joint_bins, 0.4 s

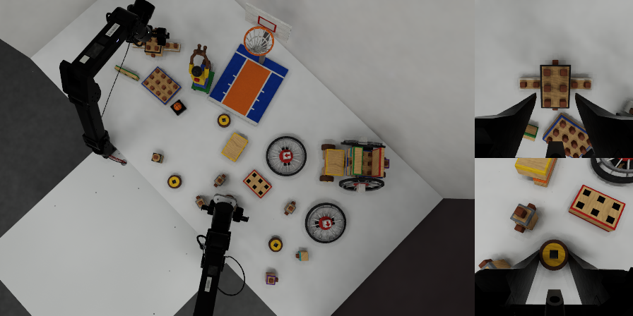R joints 34 51 24 -30 4 4, 194 -183 15, 44 25 -86, 49 -87 -1, 51. L joints 19 115 98 -58 -4 -21, 418 457 80, 20 16 -97, 64 -77 1, 69. Camera 244 -179 1233, 8 7 -99, 71 -70 0

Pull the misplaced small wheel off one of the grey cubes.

128 128 128 128 128 128 27 128 132 116 145 126 131 202
